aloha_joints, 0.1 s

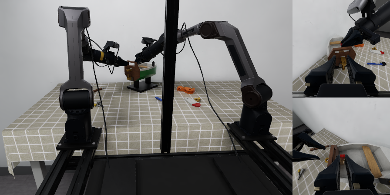R joints 33 126 -103 36 21 -35, 485 90 169, 54 63 -56, 70 -70 -11, 13. L joints 9 113 -67 90 -62 -55, 455 165 171, 49 -81 -33, -86 -52 1, 29. Camera -560 126 375, 92 -8 -37, -8 -100 0
[0.162, 1.966, -1.177, 1.568, -1.087, -0.953, 0.29, 0.583, 2.203, -1.793, 0.634, 0.361, -0.617, 0.13]

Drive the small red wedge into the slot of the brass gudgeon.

[0.162, 1.966, -1.177, 1.568, -1.087, -0.953, 0.29, 0.574, 2.208, -1.797, 0.634, 0.350, -0.613, 0.00]
